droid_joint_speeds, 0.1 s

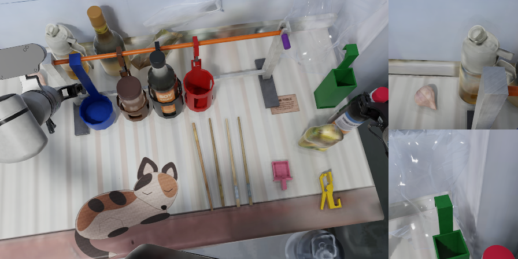R joints 27 70 -91 -108 46 73 36, 510 -320 200, 77 2 -63, 3 -100 0, 38. L joints -36 -56 101 117 122 100 106, 396 372 176, 48 28 -83, 43 -90 -6, 62. Camera 137 6 892, 31 7 -95, 21 -98 0

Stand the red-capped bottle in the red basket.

[0.04, -0.02, 0.03, 0.00, 0.00, 0.04, 0.05, 1.00, 0.97, -0.07, 0.00, -0.06, 0.42, -0.70, 0.23, 0.00]
